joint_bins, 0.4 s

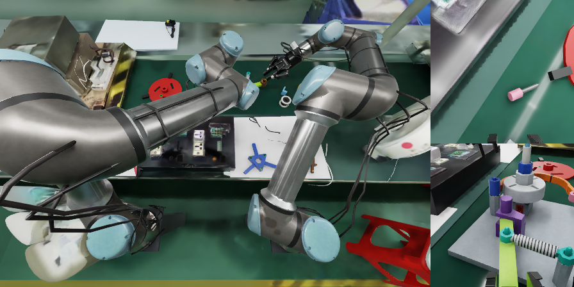R joints 69 -32 43 -56 -50 32, 734 -268 96, -28 79 -54, 94 33 1, 30. L joints 46 -65 90 -106 -72 9, 580 49 123, 12 32 -94, 79 54 28, 30. Camera 76 1 753, 38 0 -93, 1 -100 0

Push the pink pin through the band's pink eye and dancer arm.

128 128 128 128 128 128 86 126 131 140 120 144 205 88
